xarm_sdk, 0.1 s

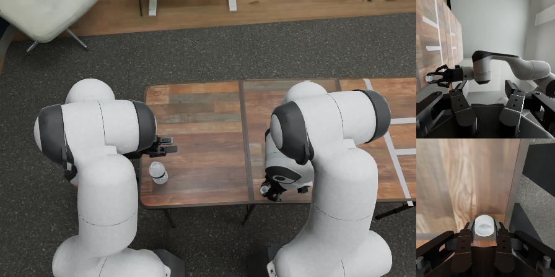R 286 -203 29, 1 34 -94, -100 0 -1, 29. L 380 140 286, 0 -100 9, 0 9 100, 60. Camera -25 19 1199, 42 0 -91, -4 -100 -1
right.set_servo_cartesian([285.5, -203.3, 29.1, -179.5, 19.8, -89.6])
right.set_gripper_position(291)
left.set_servo_cartesian([379.7, 139.5, 285.5, 84.9, -0.1, -0.1])
left.set_gripper_position(601)

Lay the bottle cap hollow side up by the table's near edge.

right.set_servo_cartesian([290.5, -203.6, 5.1, -180.0, 19.9, -89.6])
right.set_gripper_position(0)
left.set_servo_cartesian([379.5, 139.6, 285.7, 84.9, -0.1, -0.2])
left.set_gripper_position(598)
